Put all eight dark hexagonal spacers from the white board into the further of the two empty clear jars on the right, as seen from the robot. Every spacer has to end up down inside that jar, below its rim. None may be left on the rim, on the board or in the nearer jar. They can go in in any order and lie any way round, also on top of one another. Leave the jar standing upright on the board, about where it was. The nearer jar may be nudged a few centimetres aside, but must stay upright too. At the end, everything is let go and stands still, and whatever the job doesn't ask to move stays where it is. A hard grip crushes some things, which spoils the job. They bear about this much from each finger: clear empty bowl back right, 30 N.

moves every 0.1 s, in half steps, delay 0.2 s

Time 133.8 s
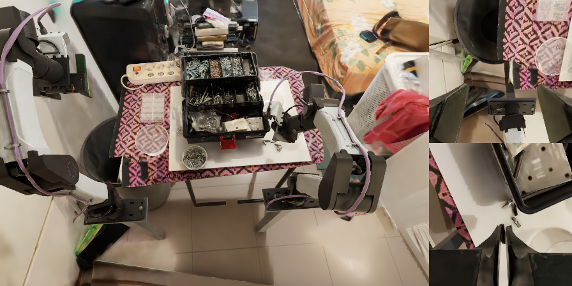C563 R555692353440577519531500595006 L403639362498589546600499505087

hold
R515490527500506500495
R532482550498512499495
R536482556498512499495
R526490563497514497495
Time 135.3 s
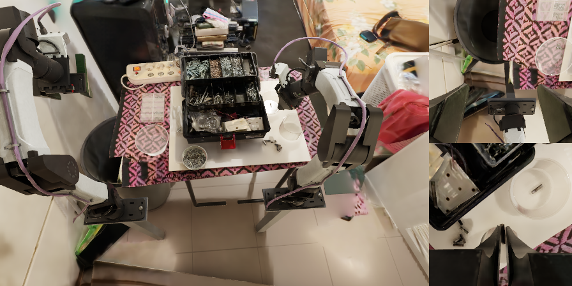C563 R562684385450581530556504583006 L403639362498589546600499505087

R493562577503518497495
R495548563507514496495
R494542552511508497495
R493542542511504497495
R491554531507502498495
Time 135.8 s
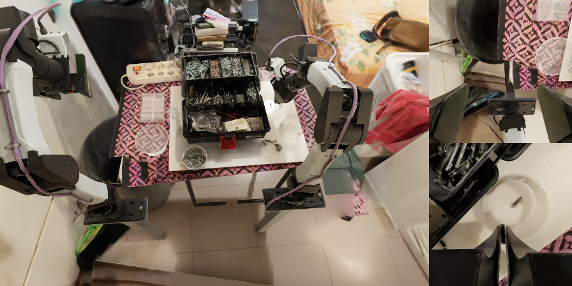C563 R561691396455583533565505576006 L403639362498589546600499505087

R490560522
R493556519
R493548519
R493546517
R492546514
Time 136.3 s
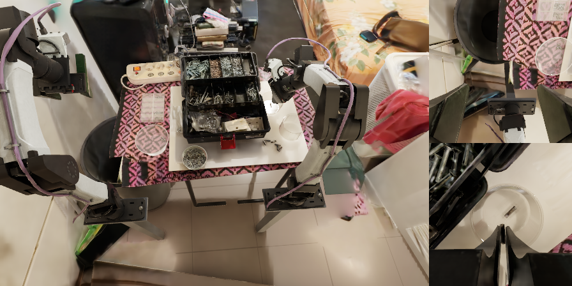C563 R560696399456582535566503575006 L403639362498589546600499505087

R492546514
R492544512
R492538512
R495534511
R495530509502498499514
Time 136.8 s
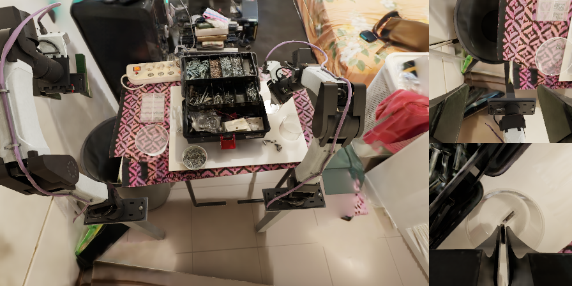C563 R560699400456582536566503575006 L403639362498589546600499505087

R496530507502498499512
R496530507502498499509
R496530505
R496524505
R496512507
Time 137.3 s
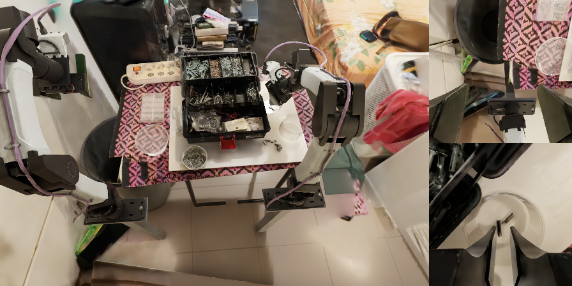C563 R560701400456582536566502575017 L403639362498589546600499505087

R498502508
R500500506
hold
hold
hold
